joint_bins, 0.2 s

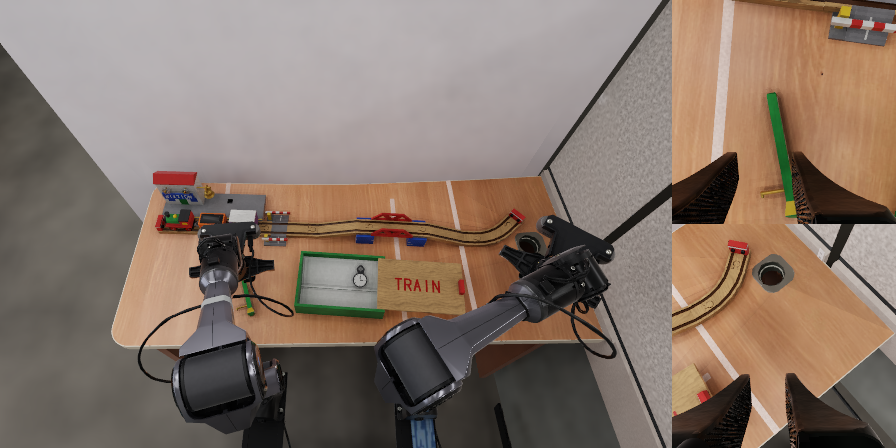R joints -64 68 -60 15 63 -30, 166 -373 218, 37 -27 -89, -59 -80 0, 22. L joints 15 74 -38 5 46 4, 232 223 87, 23 11 -97, 12 -99 -8, 34. Camera -130 13 921, 50 -1 -86, -2 -100 0

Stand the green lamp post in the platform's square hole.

128 128 128 128 128 128 55 127 124 139 126 123 113 91
